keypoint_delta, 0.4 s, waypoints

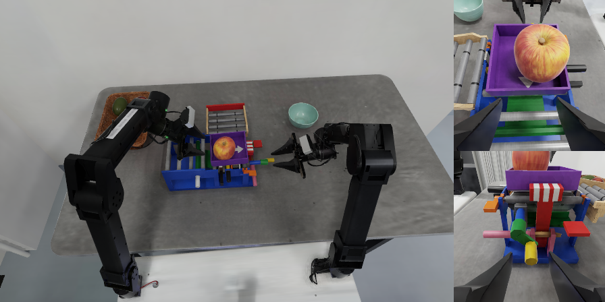R 159 773 494, -96 27 -6, -7 -1 100, 41. L -92 689 498, 74 68 3, 4 0 -100, 61. Camera 865, -1 82 57, 100 1 0

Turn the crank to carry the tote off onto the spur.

R492501499498498505499498496 L500500500500500504500500495
